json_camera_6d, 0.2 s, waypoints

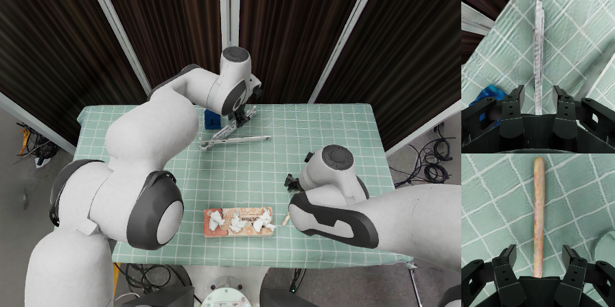R 239 139 859, 0 40 92, 88 44 -19, 60. L 16 -126 945, 1 40 92, 65 69 -31, 38. Camera 881, 0 -40 -92
{"right": {"position": [0.239, 0.139, 0.859], "rotation": [0.483, -0.802, 0.351, 0.875, 0.443, -0.193], "gripper": 0.060}, "left": {"position": [0.016, -0.126, 0.945], "rotation": [0.759, -0.597, 0.258, 0.651, 0.693, -0.310], "gripper": 0.038}}

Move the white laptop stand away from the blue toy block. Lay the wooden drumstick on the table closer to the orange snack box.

{"right": {"position": [0.240, 0.140, 0.867], "rotation": [0.485, -0.802, 0.349, 0.875, 0.444, -0.193], "gripper": 0.060}, "left": {"position": [0.017, -0.123, 0.954], "rotation": [0.760, -0.598, 0.256, 0.650, 0.696, -0.305], "gripper": 0.038}}
